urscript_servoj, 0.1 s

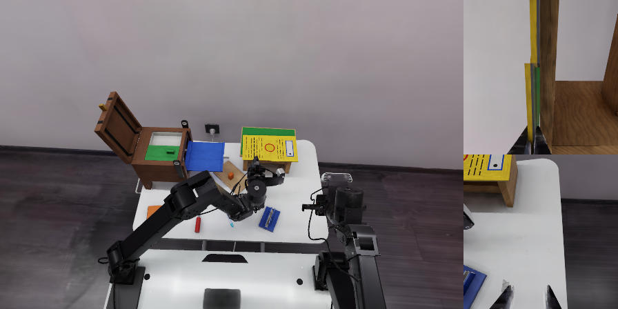R joints 1 25 32 -49 0 0, 200 -306 229, 74 -1 -68, -1 -100 0, 22. L joints -60 146 80 67 -59 91, 401 -102 129, 100 -2 -3, -3 0 -100, 4. Camera -185 -49 1007, 57 4 -82, 3 -100 -2
servoj([0.0095, 0.4377, 0.5619, -0.8504, 0.0084, 0.0040]) # right
rq_move(192) # right
servoj([-1.0472, 2.5531, 1.4010, 1.1725, -1.0359, 1.5859]) # left
rq_move(244) # left

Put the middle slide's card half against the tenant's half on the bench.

rq_move(189) # right
servoj([-1.0521, 2.5598, 1.4227, 1.1592, -1.0750, 1.5862]) # left
rq_move(255) # left
